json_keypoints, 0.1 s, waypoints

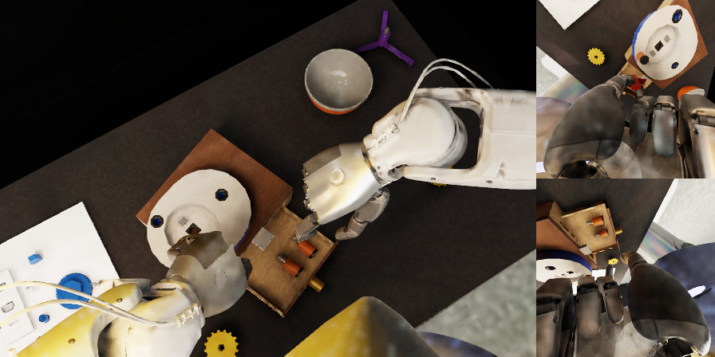R 315 -122 184, -21 16 -96, -57 -82 -1, 27, tips -43 -76 195, -40 -113 198, -22 -78 99, -2 -81 93, 16 -87 81. L 341 49 196, 29 7 -95, 29 -96 2, 15, tips -40 83 187, -40 112 194, -20 79 100, 0 81 94, 18 85 83. Camera 222 31 955, 26 -15 -95, -50 -86 0
{"right": {"points": [340.7, -141.6, 299.5, 328.8, -102.7, 184.1, 301.6, -141.5, 183.6], "thumb": [-43.4, -75.6, 194.7], "index": [-40.1, -112.7, 198.1], "middle": [-21.8, -77.8, 99.3], "ring": [-1.6, -80.8, 93.0], "little": [16.3, -87.2, 81.1]}, "left": {"points": [306.2, 40.3, 309.9, 346.6, 32.0, 195.9, 336.3, 65.4, 195.1], "thumb": [-40.3, 83.3, 187.5], "index": [-39.7, 111.7, 193.7], "middle": [-19.6, 78.6, 100.1], "ring": [-0.1, 80.8, 93.8], "little": [18.2, 85.1, 82.8]}}

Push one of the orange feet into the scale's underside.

{"right": {"points": [339.5, -141.8, 299.4, 329.3, -105.3, 183.3, 304.0, -144.2, 182.5], "thumb": [-43.5, -75.5, 194.8], "index": [-40.5, -113.5, 198.3]}, "left": {"points": [305.5, 31.2, 300.8, 343.2, 29.6, 186.4, 337.1, 48.6, 185.9], "thumb": [-40.5, 82.8, 187.7], "index": [-39.6, 111.5, 193.6]}}
